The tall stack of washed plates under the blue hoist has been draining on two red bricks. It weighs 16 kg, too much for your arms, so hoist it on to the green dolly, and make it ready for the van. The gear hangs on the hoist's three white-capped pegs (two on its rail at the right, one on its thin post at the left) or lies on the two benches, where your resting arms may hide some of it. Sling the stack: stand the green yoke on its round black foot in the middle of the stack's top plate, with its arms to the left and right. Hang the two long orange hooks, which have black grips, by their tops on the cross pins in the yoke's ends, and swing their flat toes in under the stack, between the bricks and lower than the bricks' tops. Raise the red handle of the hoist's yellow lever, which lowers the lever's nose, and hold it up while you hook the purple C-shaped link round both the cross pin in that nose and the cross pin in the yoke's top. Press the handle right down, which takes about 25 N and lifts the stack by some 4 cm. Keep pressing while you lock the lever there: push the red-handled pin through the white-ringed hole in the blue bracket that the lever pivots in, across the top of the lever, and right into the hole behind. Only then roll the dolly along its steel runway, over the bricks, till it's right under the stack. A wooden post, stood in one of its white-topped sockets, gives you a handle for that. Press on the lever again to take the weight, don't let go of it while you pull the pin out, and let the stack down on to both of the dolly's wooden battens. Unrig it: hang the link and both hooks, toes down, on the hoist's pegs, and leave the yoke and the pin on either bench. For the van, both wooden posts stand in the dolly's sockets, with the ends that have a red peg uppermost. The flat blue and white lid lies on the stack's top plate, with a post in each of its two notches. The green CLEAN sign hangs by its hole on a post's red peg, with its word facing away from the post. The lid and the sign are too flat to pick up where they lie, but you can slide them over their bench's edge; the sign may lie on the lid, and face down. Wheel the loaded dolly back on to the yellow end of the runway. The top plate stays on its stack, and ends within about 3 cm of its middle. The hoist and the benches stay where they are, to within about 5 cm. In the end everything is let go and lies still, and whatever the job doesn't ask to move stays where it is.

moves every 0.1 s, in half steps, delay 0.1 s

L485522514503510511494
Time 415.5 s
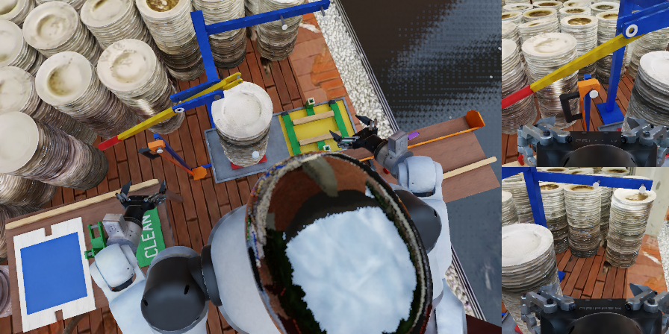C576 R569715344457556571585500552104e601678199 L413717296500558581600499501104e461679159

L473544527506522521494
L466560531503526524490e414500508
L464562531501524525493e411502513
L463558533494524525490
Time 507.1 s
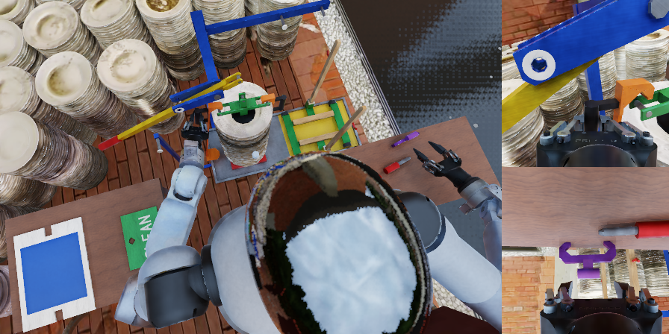C576 R642729328461543581410499457062e630643206 L447730361497539592599516496021e422701204

hold
hold
hold
hold
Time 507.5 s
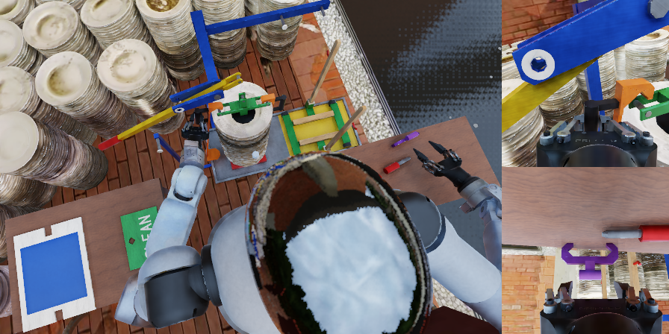C576 R643729328461543581410500457062e631644207 L447730360497539592599516497021e422701204

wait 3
R492510521 L503510503501502502490
R484520541 L505518506
R483514537 L503520503501502502490
R486510527 L502522501
R488514526 L502526501
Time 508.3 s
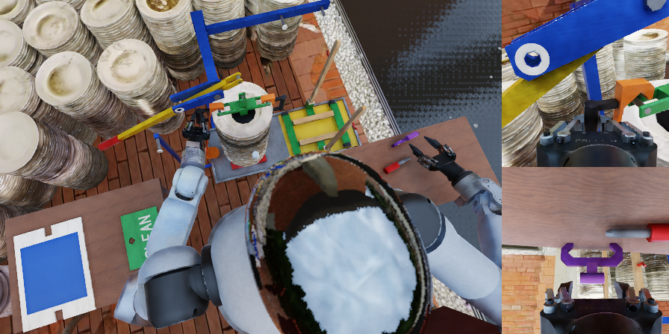C576 R641733334462543582410500457062e632646209 L448732361498536593598517496021e422701205

R489510522 L502524499
R490508518 L504518499499500498490
R492510519 L502514501499500496490
R492508521 L502518501
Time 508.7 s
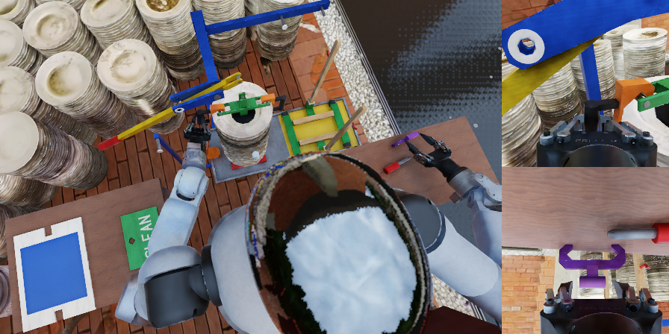C576 R638735338462543582410500457062e633648211 L449735362498537593599516495021e423702205

R494506513 L498514499
R497506510499500502495 L500510500502500494490
R497506510499500502495 L502510499503500490490
R498502508499500502460 L501514498501498490490
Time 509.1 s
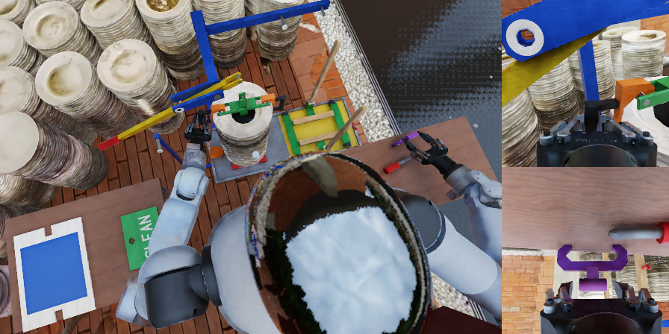C576 R637736340461543582410500457058e633649213 L449736362500535594599512495021e423702204

R499500504498500499460 L501516498498498491490
R501498502498500499460 L501512498500500492490
R499500502500500500461 L501512498501500490490
R500500500500500500461 L499514498501500490490
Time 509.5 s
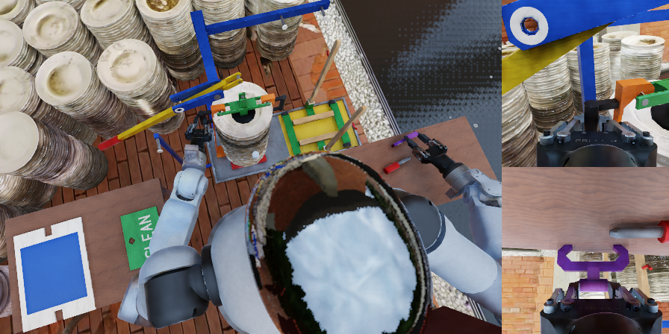C576 R637736340461543581410499457040e634649213 L450738362502534594600506496021e424702204

R500498500500500500461 L499514498501500490490
L499510498
L499508498
L498506499
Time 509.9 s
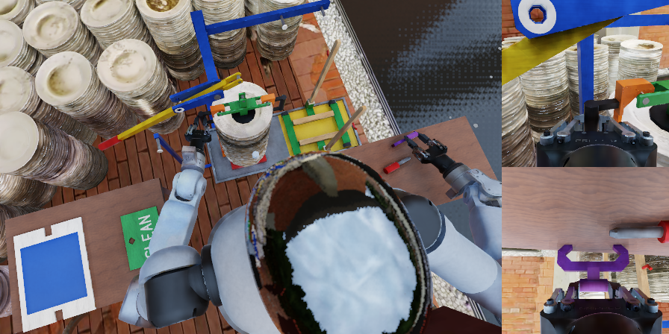C576 R637736340461544581410500457040e634649213 L450739362504534594600502495021e425702203

L498506499
L498506499
hold
hold
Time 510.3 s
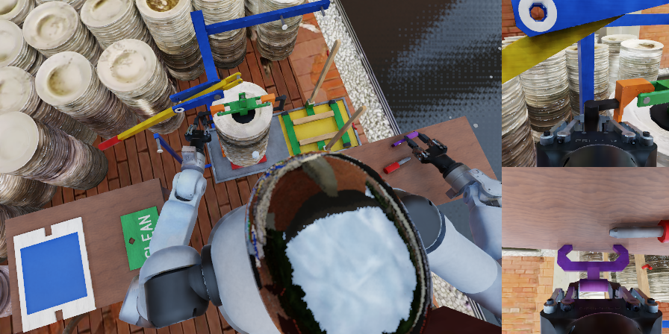C576 R637736340461543581410500457040e634649213 L450739362504534594600502495021e425702203

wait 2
L501502498499498502521
L501500498499498502521
L501502498500500500519
L502502499500502500507
L501504498
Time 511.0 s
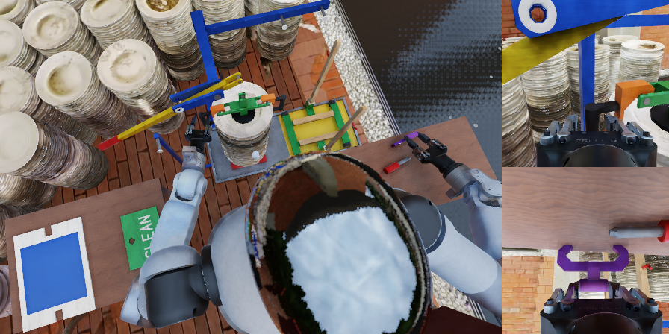C576 R637736340461543581410500457040e634649213 L450739362503533594600502496042e425703203

L499504498
hold
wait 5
R500480500 L500488473
R500460500 L498478445
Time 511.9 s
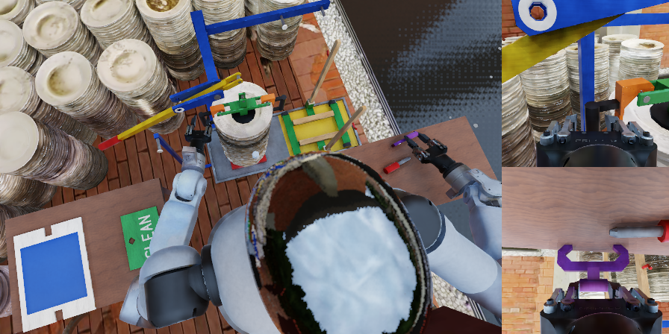C576 R637735340461544581410499457040e634648213 L449739360503534594600503496042e425701201

R499456502 L499472441501500498500
R469466505497500510490 L490464451505494489500
R441472508494502519490 L478454456511488483500
R444480506495500515490 L479466467508490488500
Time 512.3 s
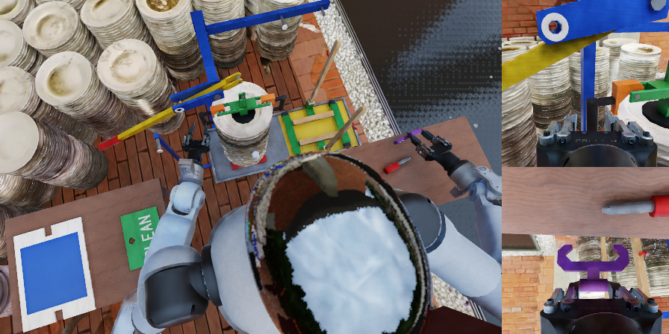C576 R632727341459543581409492459040e633645211 L447733349502530595600496499042e424696191

R445488509495500515490 L476472474508490488500e522488463
R436490510494502521490 L471464477511486483500e528490462
R422492510494502525490e505494506 L470464474512484481500
R450494508497500516490e507492506 L482474484508490488500
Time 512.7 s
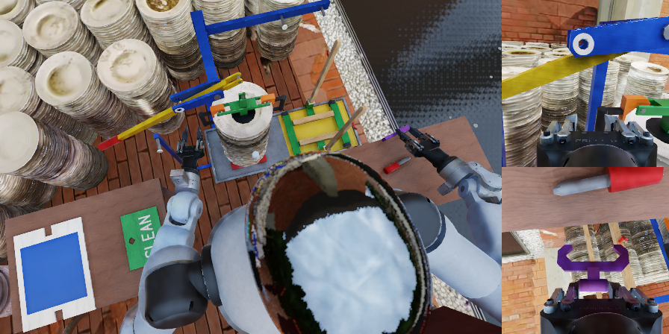C576 R621724343455539580411478461040e633644210 L442727344497524597599485507042e427693183

R448498505494498513490 L479476485508492488500
R439494509492502519490 L472468481509488484500
R419490511493500525490 L468466476510486480500
R448494507495500515490 L479476485508492488500
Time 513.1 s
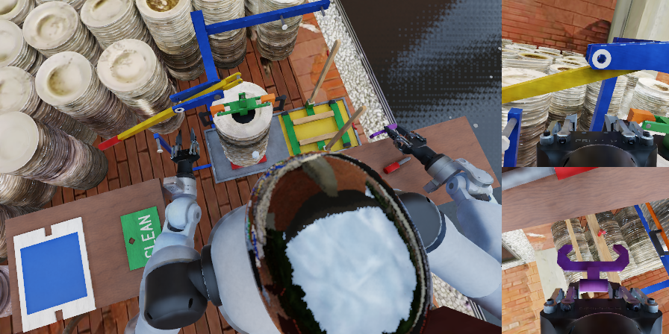C576 R609723344451537579414465463040e633644211 L437723340492520598596474513042e430691179

R450494508496500513490 L477480487508492488500
R438492513494502519490 L471474485510488482500
R421488514493500525490 L466472480510486480500
R450492508495500515490e507504511 L479478487507492490500
